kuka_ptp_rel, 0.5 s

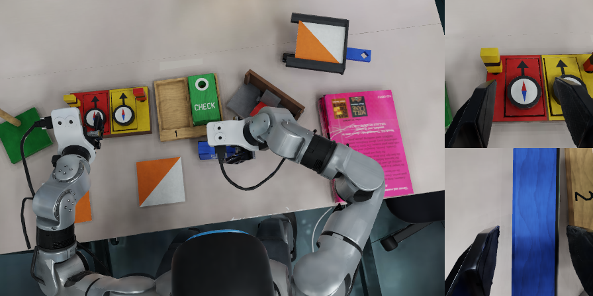R joints -74 -48 65 -2 38 46 48, 282 -28 43, -1 50 -87, 100 -3 -2, 54. L joints -24 52 12 -15 -71 62 27, 362 252 106, 84 1 -54, 1 -100 0, 50. Camera 81 0 921, 22 -2 -97, -10 -100 0

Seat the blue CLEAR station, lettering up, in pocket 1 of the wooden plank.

R: PTP_REL {A1 1.37, A2 1.27, A3 0.58, A4 0.69, A5 -0.67, A6 -0.80, A7 -1.68}
R: GRIP(54.5)
L: GRIP(49.2)
